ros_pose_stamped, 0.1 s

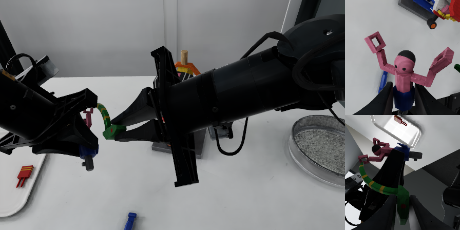R 217 39 262, 12 87 -48, -85 -17 -50, 12. L 252 121 197, 22 -46 -86, 6 -87 49, 23. Camera -2 -21 470, 76 1 -65, 0 -100 -1
right_pose: {position: {x: 0.2167, y: 0.0394, z: 0.2621}, orientation: {x: -0.736, y: 0.448, z: 0.204, w: 0.465}}
right_gripper: {position: 0.0124}
left_pose: {position: {x: 0.2525, y: 0.1207, z: 0.1974}, orientation: {x: 0.962, y: 0.057, z: 0.101, w: 0.247}}
left_gripper: {position: 0.0229}

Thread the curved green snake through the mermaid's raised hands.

right_pose: {position: {x: 0.2168, y: 0.0395, z: 0.2621}, orientation: {x: -0.736, y: 0.448, z: 0.204, w: 0.465}}
right_gripper: {position: 0.0000}
left_pose: {position: {x: 0.2491, y: 0.1166, z: 0.2024}, orientation: {x: 0.961, y: 0.057, z: 0.103, w: 0.250}}
left_gripper: {position: 0.0000}
